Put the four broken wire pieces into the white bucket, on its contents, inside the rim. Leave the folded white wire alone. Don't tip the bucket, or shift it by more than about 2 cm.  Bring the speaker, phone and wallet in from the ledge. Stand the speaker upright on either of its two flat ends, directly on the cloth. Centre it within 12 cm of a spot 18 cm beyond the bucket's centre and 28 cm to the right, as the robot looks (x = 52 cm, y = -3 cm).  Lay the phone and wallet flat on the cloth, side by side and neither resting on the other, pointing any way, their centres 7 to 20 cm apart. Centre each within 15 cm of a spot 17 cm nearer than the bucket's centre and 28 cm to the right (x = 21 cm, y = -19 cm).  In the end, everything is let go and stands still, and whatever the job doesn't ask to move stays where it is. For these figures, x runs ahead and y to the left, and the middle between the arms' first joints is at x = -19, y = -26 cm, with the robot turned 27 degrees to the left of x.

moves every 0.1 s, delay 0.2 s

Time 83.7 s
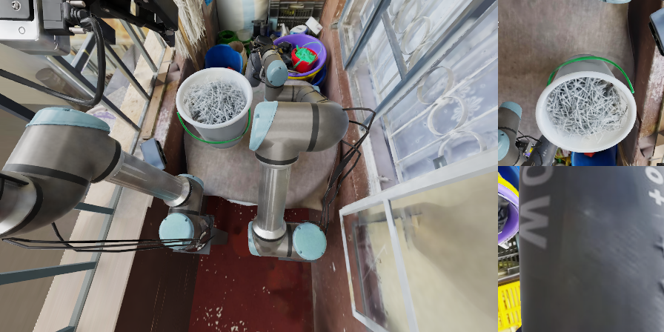C567 R513655473485528595404472493085 L460550330500588547400498505088

R544544452509498483490
R536535457508499485490
R528528464506499488490
R519520473504500491490
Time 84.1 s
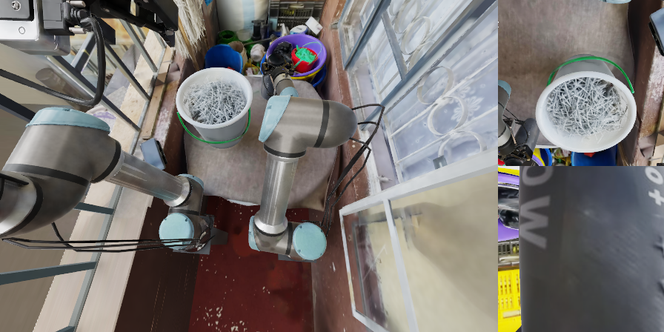C567 R527667462487521597401488489085 L460550330500588547400498505088

R512513482502500494490
R507509489501500497490
R503506494
R502504497
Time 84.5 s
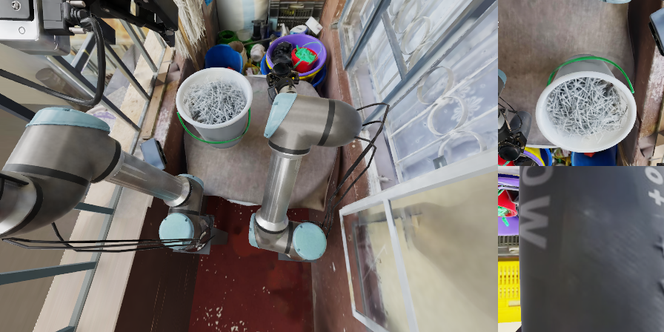C567 R532672455488518598401497488085 L460550330500588547400498505088

R501504498
R501503499
R500503499
R500503499
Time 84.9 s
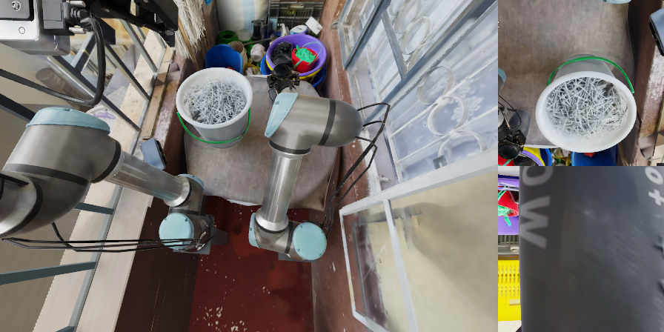C567 R533673454488517598401498488085 L460550330500588547400498505088

R500503499
R500503500
R500503500
R500503500
R500502500
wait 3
R500503500
R500505499
R500506499
R500506499
R500506500
R500506500
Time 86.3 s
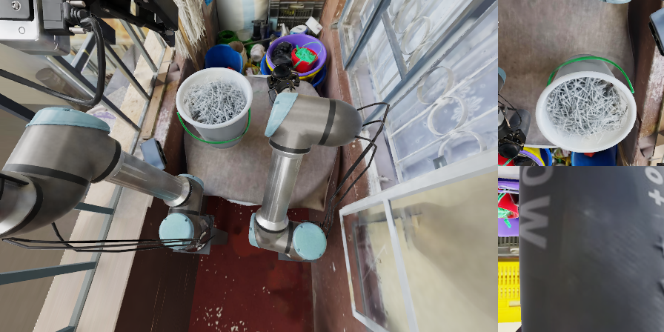C567 R533674454488517598401498488085 L460550330500588547400498505088

R500505500
R500505500
R500504500
R500504500
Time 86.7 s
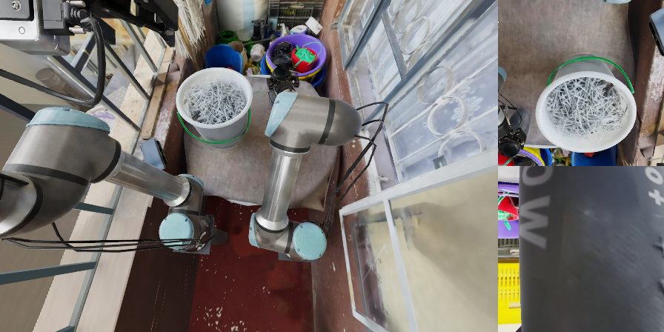C567 R533675454488518598401498488085 L460550330500588547400498505088

R500504500
R500504500
R500504500
R500504500
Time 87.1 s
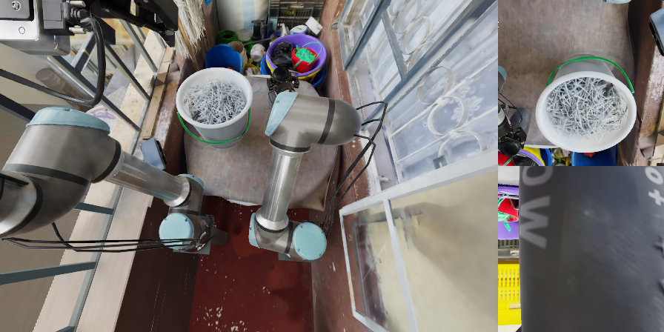C567 R533676454488518598401498488085 L460550330500588547400498505088

R500504500
R500504500
R500504500
R500503500
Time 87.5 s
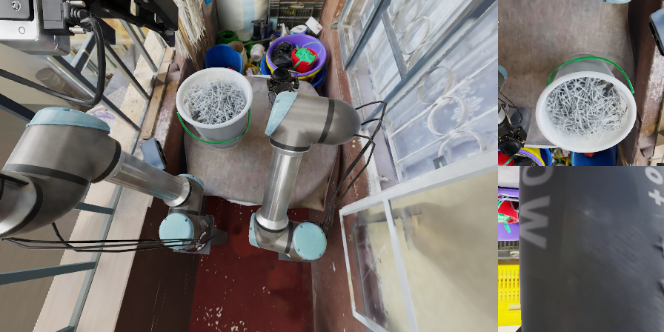C567 R533677454488518598401498488085 L460550330500588547400498505088

hold
hold
hold
R500500500501500500514
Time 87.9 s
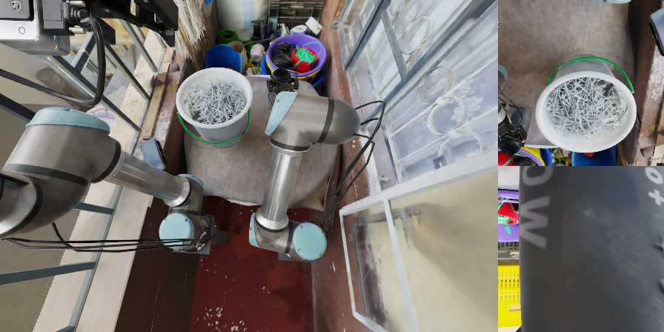C567 R533678454488518598401498488085 L460550330500588547400498505088

hold
R500499500
hold
R500493499
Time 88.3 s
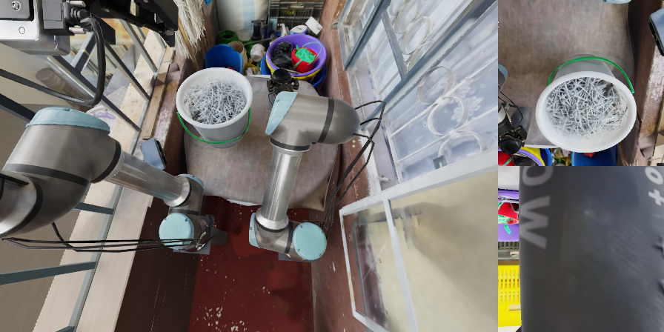C567 R533678453488517598401498488086 L460550330500588547400498505088

R501489498
R501487497
R501483495
R501481494
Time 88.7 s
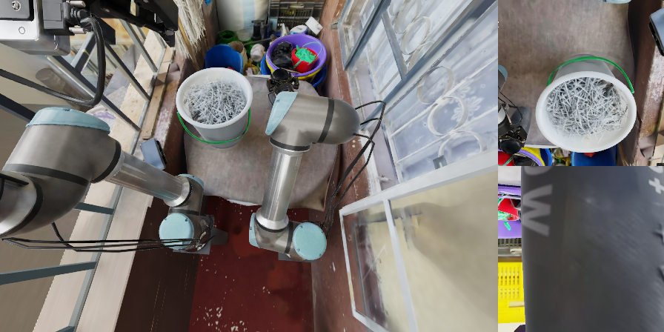C567 R533677453488516598401498488088 L460550330500588547400498505088

R501480493
R501478493
R501478493
R500478493
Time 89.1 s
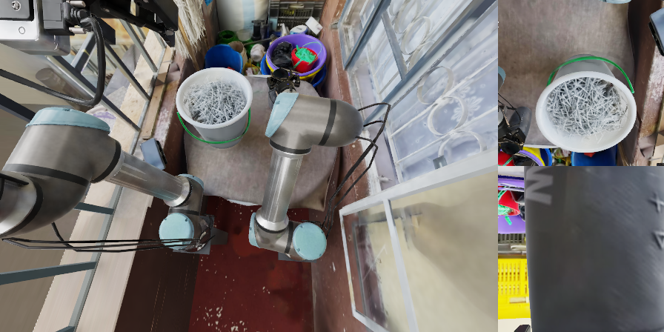C567 R533672452488516598401498488088 L460550330500588547400498505088

R500478493
R500483494
R500489496
R500494497
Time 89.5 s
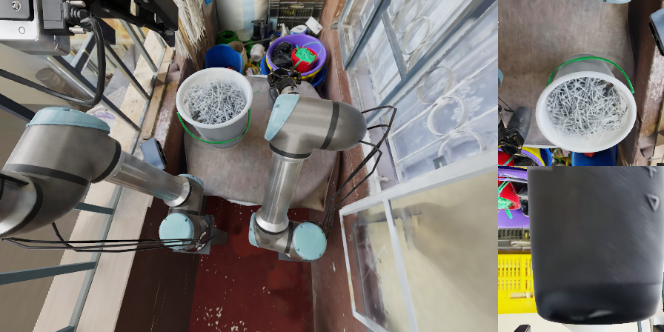C567 R533666451488516598401498488088 L460550330500588547400498505088

R500498498
hold
hold
hold
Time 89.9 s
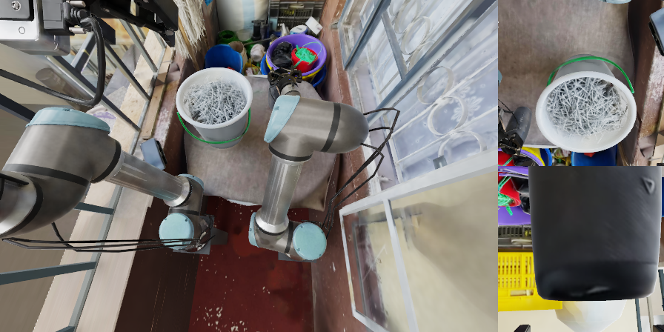C567 R533664450488516598401498488088 L460550330500588547400498505088

hold
R499500500
R496500502498499500500
R491498504497498501500
R485497507495497501500
R477494509494496502500
R470492511492495502500
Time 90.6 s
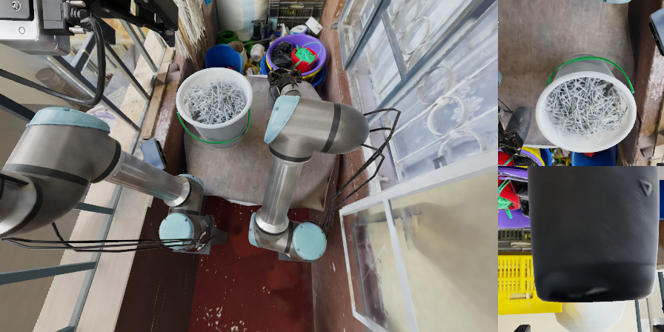C567 R533664450488518598401497488088 L460550330500588547400498505088

R462490511490494503500
R455488511488493503500
R449486510486493504500
R443484507484492504500
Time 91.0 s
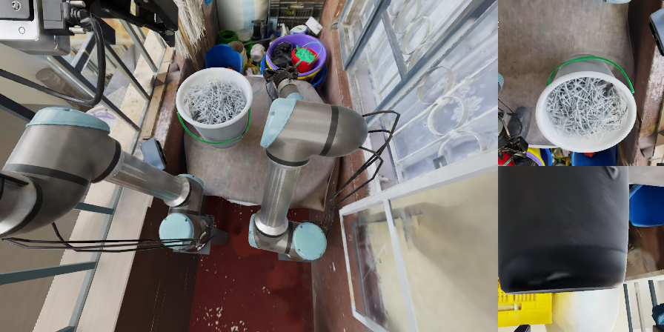C567 R526663452484524596401495484088 L460550330500588547400498505088

R437481503483491503500
R432479498482491503500
R428476492481490503500
R425474485480490503500
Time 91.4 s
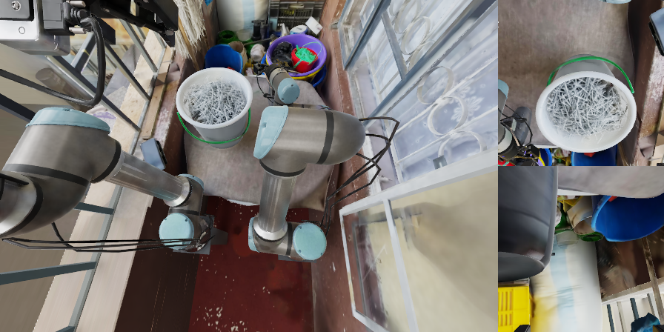C567 R513660454477536590403490479088 L460550330500588547400498505088

R423471477479489502500
R421469469478489502500
R421467460478489501500
R422465451477489501500
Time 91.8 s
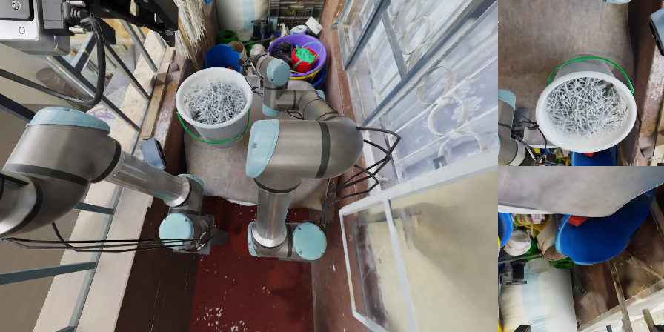C567 R498655452469548582405484474088 L460550330500588547400498505088

R424464443477489500500
R427462436478489499500
R431461429478489499500
R436461423479489498500
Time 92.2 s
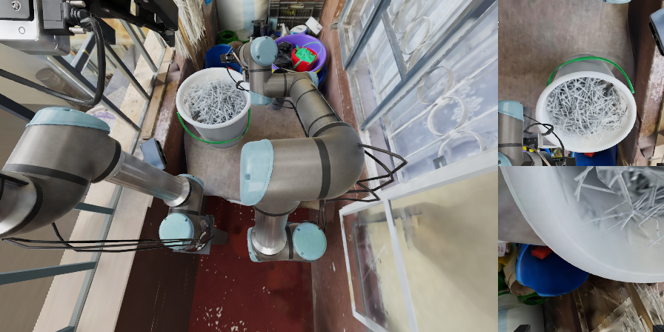C567 R477646440461564566408477468088 L460550330500588547400498505088

R441461419479490498500
R447462416480490497500
R453463415481491497500
R459464415482491497500
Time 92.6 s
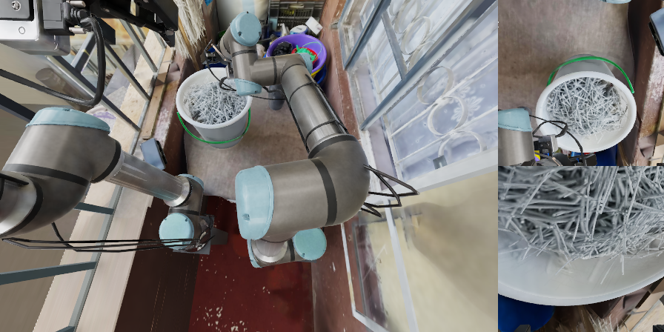C567 R462637422457575550411473464088 L460550330500588547400498505088

R466466417484492497500
R472469421485493497500
R477472427487494497500
R481475435488494497500
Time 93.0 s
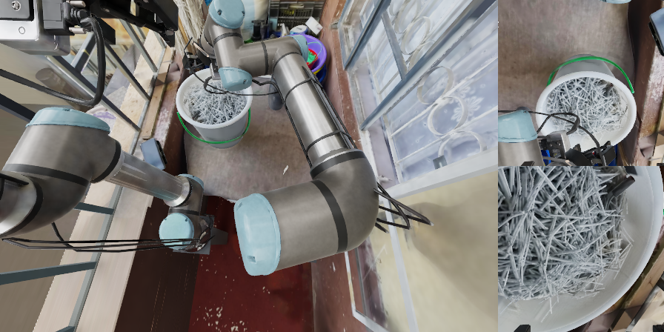C567 R452629402456583534412470462088 L460550330500588547400498505088

R485478445490495497500
R489482456492496498500
R492487468495497498500
R495491479497498499500
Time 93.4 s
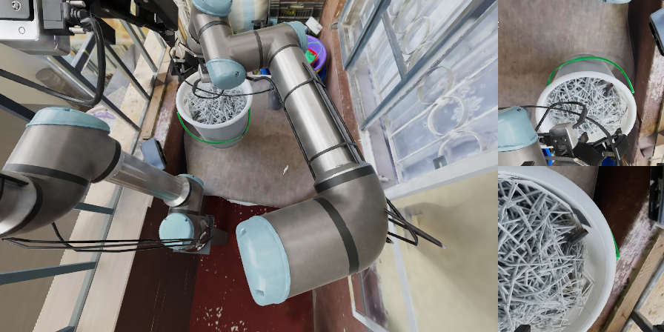C567 R448623385457587523414468461088 L460550330500588547400498505088

R497495488
R498497494
R499498498
R499498499
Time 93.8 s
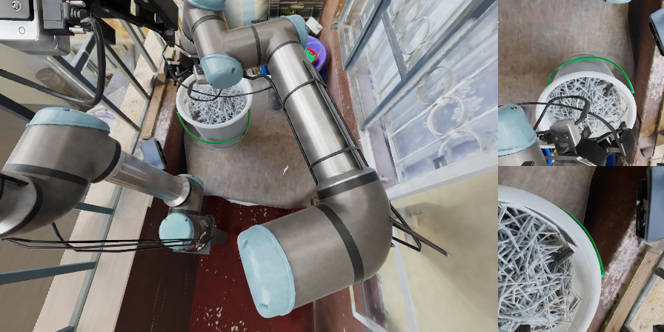C567 R446621379458589519414468461088 L460550330500588547400498505088

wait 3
R491506499498500499500
R470525494493498495500
R439554484486497488500
R407587468480494480500
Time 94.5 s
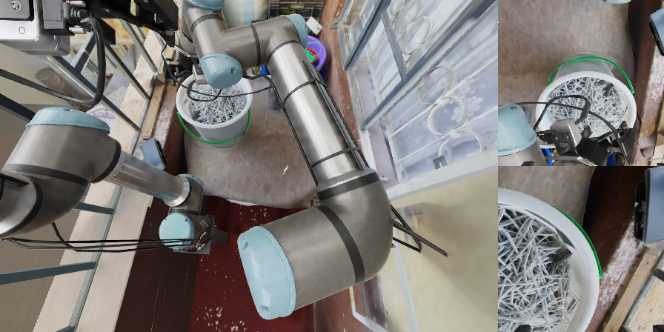C567 R446620379458589519414468461088 L460550330500588547400498505088

R419577470483495482500
R402597452482493477500
R427574461487495482500
R415592443487493477500
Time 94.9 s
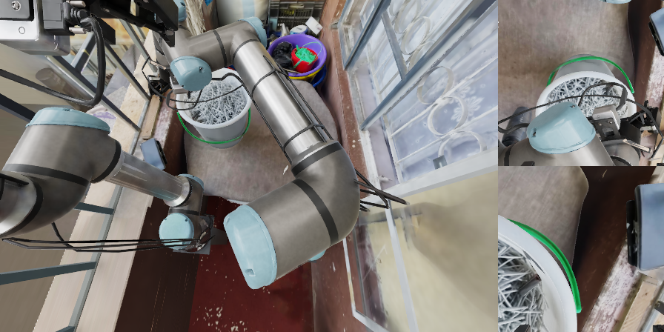C567 R428636373469595505412473461088 L460550330500588547400498505088

R436571454490495482500
R428585439491493477500
R431588432492493476500
R446571445494494481500
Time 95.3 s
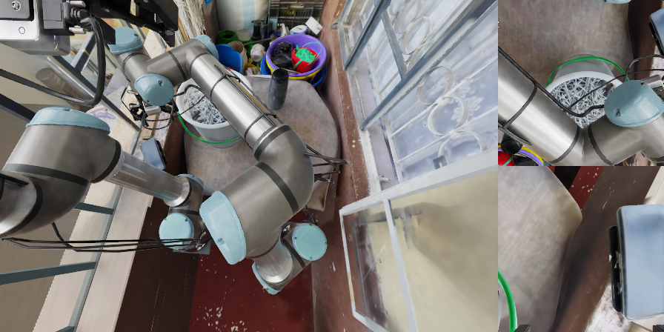C567 R409655361485599494410484459088 L460550330500588547400498505088

R458559452496495484500
R474538469498497490500
R485524481499498494500
R492514490499499497500
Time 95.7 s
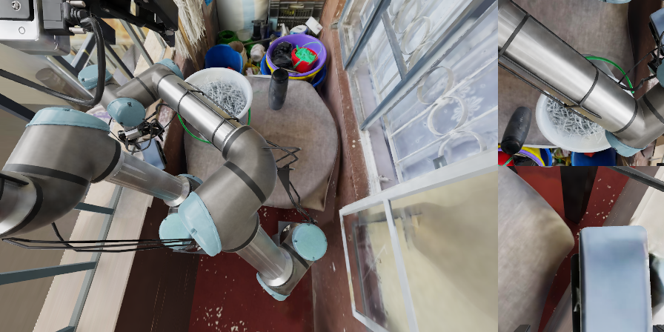C567 R396673347502599488411497455088 L460550330500588547400498505088

R497508495
R499505498
R500503499
R500502500
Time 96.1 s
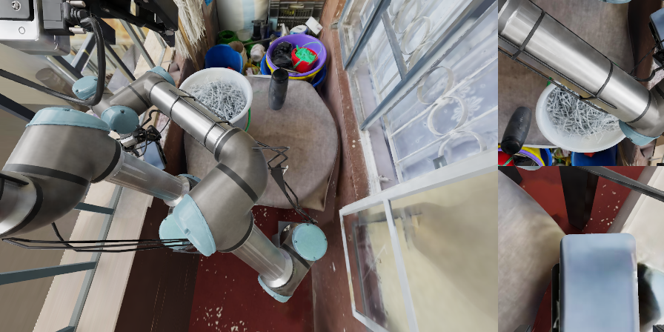C567 R393677344506599488411500454088 L460550330500588547400498505088

R500502500
R500502500
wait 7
R498503500
R496506500
R494508500
R493510500
R493510500
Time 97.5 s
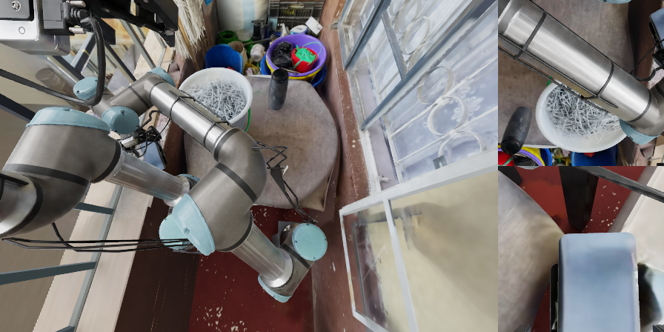C567 R393678344506599487411500454088 L460550330500588547400498505088

R494508500
R496508500
R497507500
R498507499
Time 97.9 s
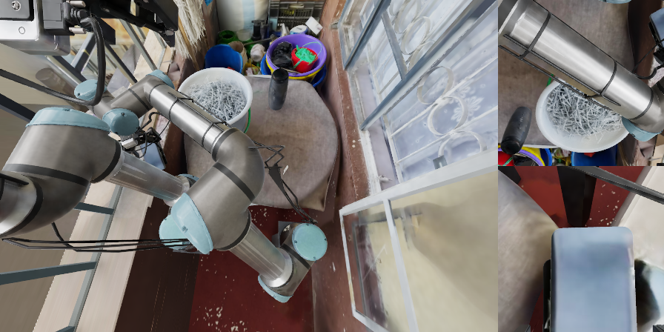C567 R391680344506599487411500454088 L460550330500588547400498505088

R499507499
R499508499
R500507499
R500507499
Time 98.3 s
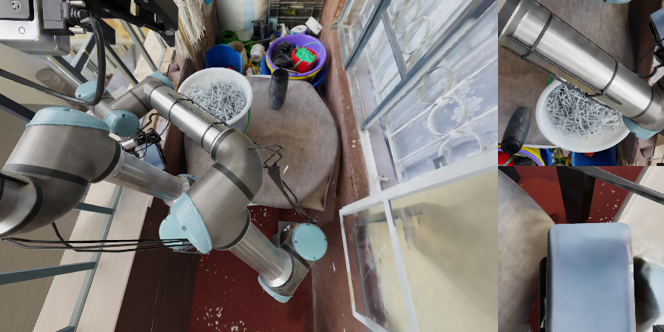C567 R391682344506599487411500454088 L460550330500588547400498505088

R500506499
R500506499
R500506499
R500505499
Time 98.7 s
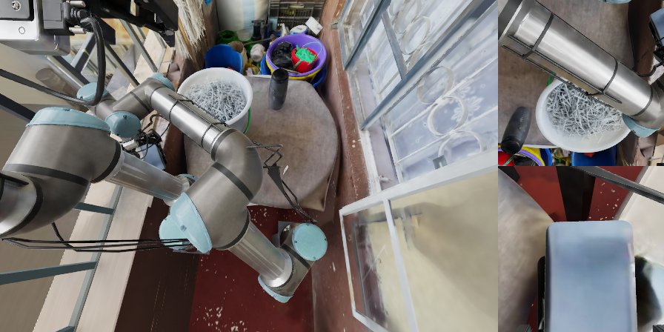C567 R391683344506599487411500454088 L460550330500588547400498505088

R500505499
R500504499
R500505499
R500505499
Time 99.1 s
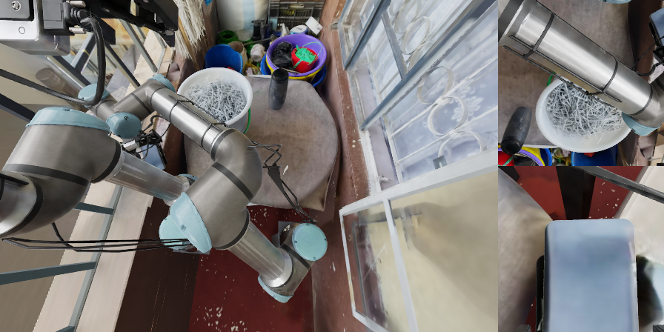C567 R390684344506599487411500454088 L460550330500588547400498505088

R501505499
R501505499
R501505499
R500504499
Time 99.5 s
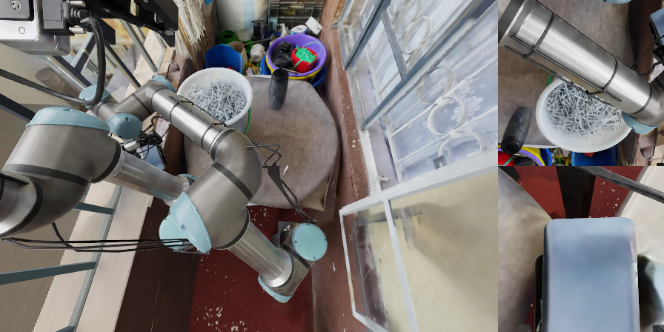C567 R390685344506599487411500454088 L460550330500588547400498505088

R500503499
R500502499
R500502499
hold
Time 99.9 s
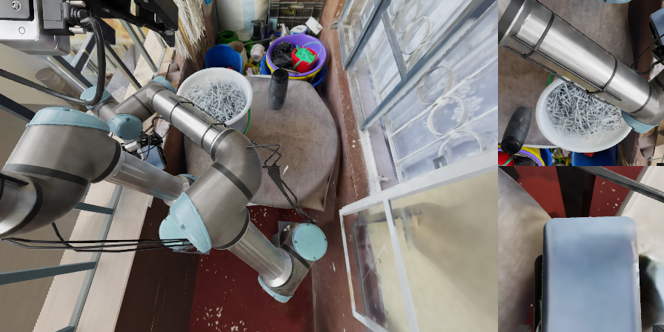C567 R390686344506599487411500454088 L460550330500588547400498505088

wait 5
R500499500500499500460
R500499501500499500460
R500499501500499500460
R500499501
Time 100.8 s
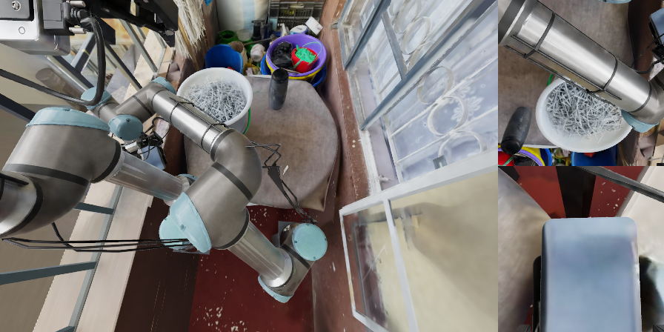C567 R390686344506599487411500454088 L460550330500588547400498505088

R500499501501500500460
R500499501501500500460
R502493501501500500460
R504488500
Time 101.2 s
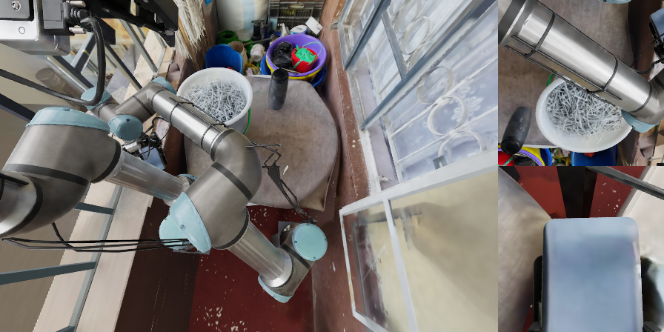C567 R391687344507599487412500453071 L460550330500588547400498505088

R506482499
R508478499
R506481500
R505486501
R503491501
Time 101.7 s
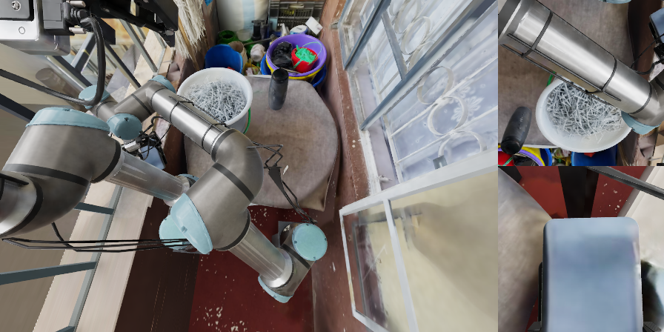C567 R392684343507599488412500453071 L460550330500588547400498505088

R502494502
R501496502
R501496502
R501496502
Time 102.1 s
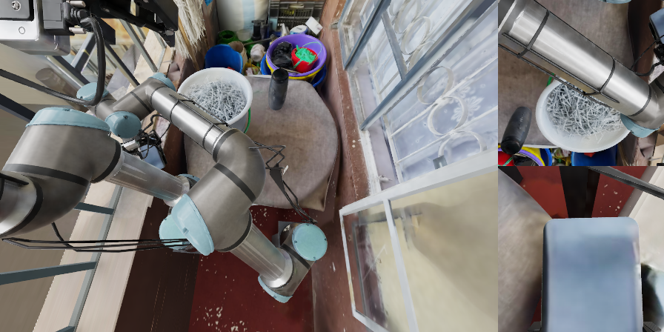C567 R392682343507599488412500453071 L460550330500588547400498505088

R501497501
R501497501
R500498501
hold
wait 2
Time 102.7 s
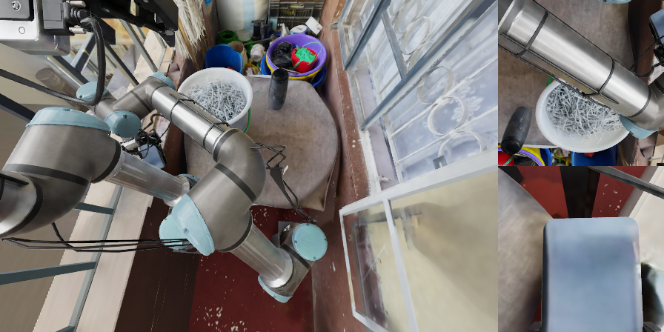C567 R393681344507599488412500453071 L460550330500588547400498505088

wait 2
R504497501500502500490
R515487503500508500490
R532472506501516500490
R552456508501527500490
R572442508501537500490
R591432505502546500490
R605427498502554500490
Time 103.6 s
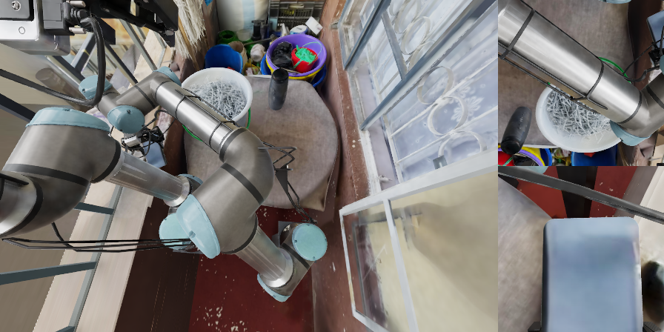C567 R399675345505599488407500464071 L460550330500588547400498505088

R584443496501543500490
R590445489501547500490
R593449481501549500490
R600451473500554501490
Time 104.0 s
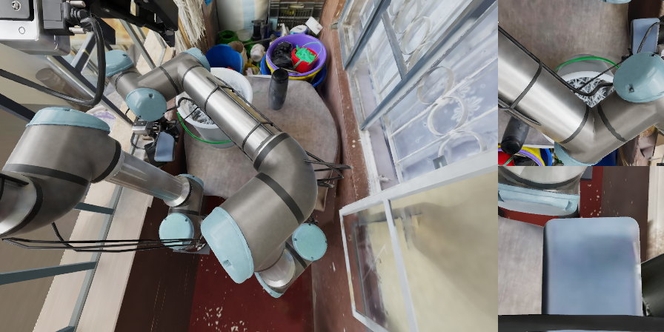C567 R419660347501599489400501498071 L460550330500588547400498505088

R602456466500556501490
R596464462500555501490
R584473461500550501490
R568482465499542501490
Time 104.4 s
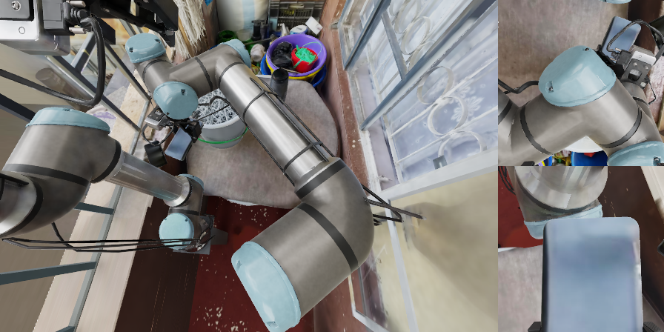C567 R444646342495599490410500544071 L460550330500588547400498505088

R549489472499531501490
R531494481499520500490
R518498488499512500490
R509500493500506500490
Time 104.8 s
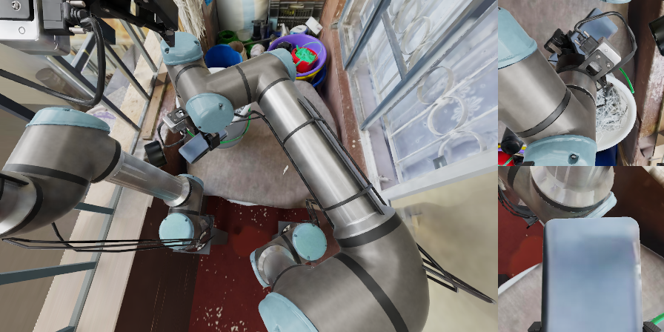C567 R462640334491599493432499573071 L460550330500588547400498505088

R504501496
R502501498
hold
R502505502500501500490
